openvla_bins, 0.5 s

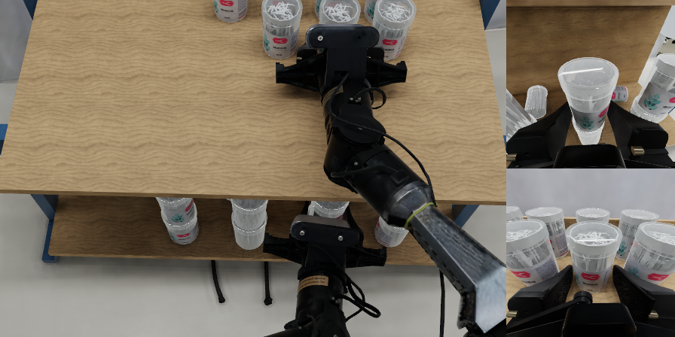R 112 -170 856, 1 -68 74, 100 1 -1, 59. L 104 63 900, 12 -67 73, 99 11 -6, 47. Camera 989, 0 -46 -89

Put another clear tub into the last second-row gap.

131 163 89 122 117 119 153 116 158 85 131 133 136 10
